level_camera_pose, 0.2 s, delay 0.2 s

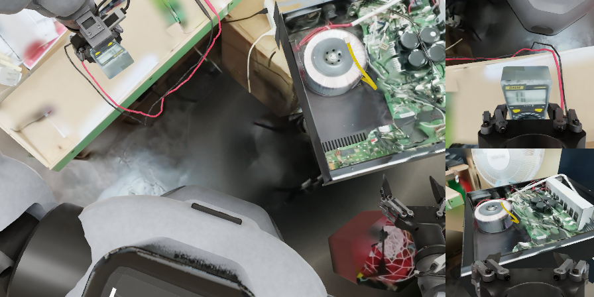R 360 861 76, 4 59 81, 100 -1 -4, 90. L -258 936 361, 0 100 0, -78 0 -62, 63. Camera 1002, 0 99 15, 100 0 0
R590715269504559581600499496090 L435734340500600500422500438063

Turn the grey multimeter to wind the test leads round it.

L434734339500600500401500485053
